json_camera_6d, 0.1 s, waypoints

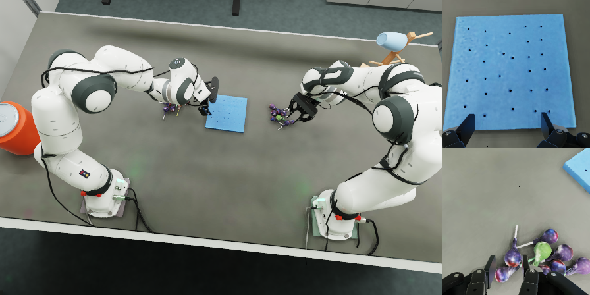R 355 -144 1276, -40 52 75, -68 -72 14, 38. L -52 -206 1304, 35 36 86, -14 93 -33, 84. Camera 1206, 2 -34 -94
{"right": {"position": [0.355, -0.144, 1.276], "rotation": [-0.616, 0.454, -0.644, -0.677, -0.723, 0.138], "gripper": 0.038}, "left": {"position": [-0.052, -0.206, 1.304], "rotation": [0.926, 0.003, -0.377, -0.139, 0.932, -0.334], "gripper": 0.084}}

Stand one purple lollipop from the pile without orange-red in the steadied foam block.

{"right": {"position": [0.350, -0.137, 1.296], "rotation": [-0.616, 0.451, -0.646, -0.677, -0.723, 0.139], "gripper": 0.038}, "left": {"position": [-0.048, -0.202, 1.312], "rotation": [0.925, -0.001, -0.380, -0.138, 0.931, -0.337], "gripper": 0.085}}
